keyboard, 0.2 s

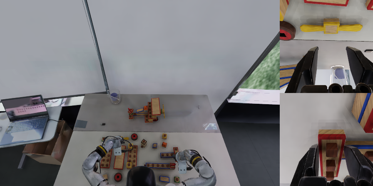R 241 1049 319, -1 97 26, -100 0 -2, 31. L -164 1002 430, -3 86 51, -100 -1 -5, 37. Camera 1086, -1 76 65, 100 2 0

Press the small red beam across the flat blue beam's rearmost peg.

R> f1 z15 L> x1
